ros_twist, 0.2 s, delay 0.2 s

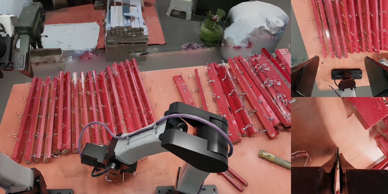R 138 -64 19, 50 -4 -87, 85 -16 50, 3. L 278 274 320, 48 -2 -88, -3 -100 1, 87. Camera -182 -95 764, 63 -2 -78, -3 -100 0

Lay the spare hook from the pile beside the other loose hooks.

right_twist: {linear: {x: 0.000, y: 0.000, z: 0.000}, angular: {x: 0.00, y: 0.00, z: 0.00}}
right_gripper: {position: 0.000}
left_twist: {linear: {x: 0.000, y: 0.000, z: 0.000}, angular: {x: 0.00, y: 0.00, z: 0.00}}
left_gripper: {position: 0.087}
